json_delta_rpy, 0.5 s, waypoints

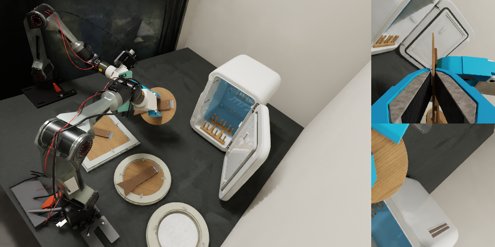R 375 -107 209, 67 32 -67, 19 79 58, 58. L 365 -28 219, 55 -84 -1, -59 -39 71, 3. Camera -44 -707 863, 52 50 -69, 83 -50 27

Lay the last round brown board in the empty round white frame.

{"right": {"position": {"x": 4.0, "y": 3.6, "z": -0.5}, "rotation": {"roll": 0.3, "pitch": -0.8, "yaw": 0.1}}, "left": {"position": {"x": 0.9, "y": 0.5, "z": -1.6}, "rotation": {"roll": 0.0, "pitch": 0.2, "yaw": 0.2}, "grip": 0.00}}
